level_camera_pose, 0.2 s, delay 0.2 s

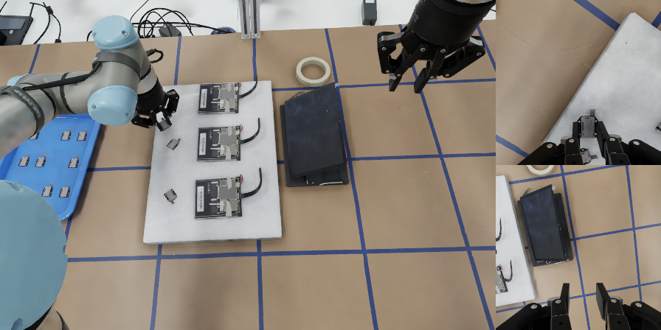R 232 419 329, 2 100 0, 99 -2 -15, 34. L -264 727 461, 0 100 0, 81 0 59, 24. Camera 778, -4 91 42, 100 5 0
R558605332502600500599498485034 L434682365500600500581500559024

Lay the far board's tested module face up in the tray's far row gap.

L406682370500600500592500540000
